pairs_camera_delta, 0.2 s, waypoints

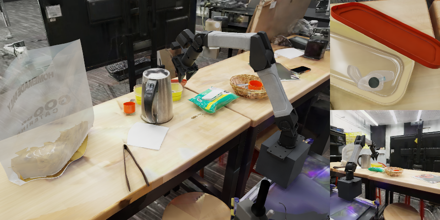R 93 -147 1286, -34 44 83, 81 -31 49, 44. Camera 679, 0 -85 -52

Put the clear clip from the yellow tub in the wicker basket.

position x=-14 y=+4 z=+19 rotation rx=-0.1 ry=+5.6 rz=+3.4 grip=-1
